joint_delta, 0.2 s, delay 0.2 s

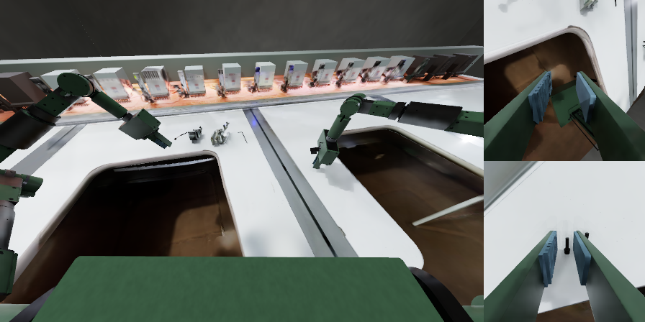R joints 11 53 -17 -83 100 82 -28, 585 -365 797, 0 0 -100, 95 -31 0, 19. L joints 4 44 -27 -91 -105 89 -36, 605 334 901, 9 -50 -86, -23 -85 47, 31. Torso joints 547. Base. Head 0 46. Camera 138 -1 1283, 69 0 -72, 0 -100 0

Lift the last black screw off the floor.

R530504539584594566543510 L500500500500500500500499 B500500500 E500499
